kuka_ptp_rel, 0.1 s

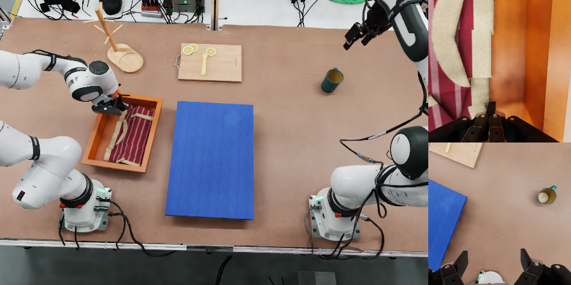R joints -1 -17 1 -104 10 84 -24, 437 -472 504, -4 16 -99, 41 -90 -16, 79. L joints -116 -35 114 -146 69 142 126, 413 455 25, 2 7 -100, 11 99 7, 1. Camera -276 0 1282, 40 -1 -92, 3 -100 2

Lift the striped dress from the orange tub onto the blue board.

R: GRIP(78.8)
L: PTP_REL {A1 0.51, A2 0.06, A3 -1.52, A4 0.52, A5 -1.30, A6 -0.92, A7 0.66}
L: GRIP(28.0)
